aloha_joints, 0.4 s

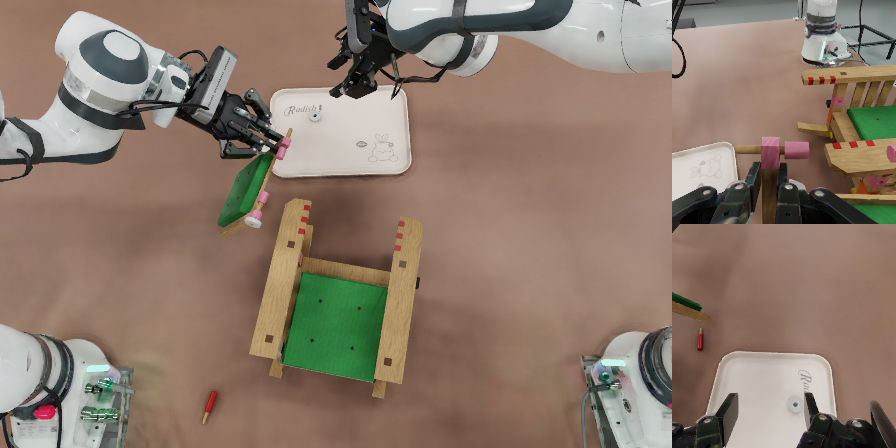R joints 14 33 29 -101 38 151 -88, 529 22 187, -2 66 -75, 100 7 4, 56. L joints -13 1 -17 -137 -75 123 131, 359 122 237, -25 -80 -55, -95 30 -1, 14. Camera -82 7 1034, 35 2 -94, -1 -100 -2
[-0.225, 0.013, -0.294, -2.391, -1.302, 2.148, 2.290, 0.17, 0.240, 0.576, 0.512, -1.766, 0.663, 2.640, -1.542, 0.66]

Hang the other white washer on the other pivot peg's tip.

[-0.225, 0.013, -0.294, -2.391, -1.302, 2.148, 2.290, 0.00, 0.230, 0.778, 0.550, -1.656, 0.688, 2.720, -1.620, 0.66]
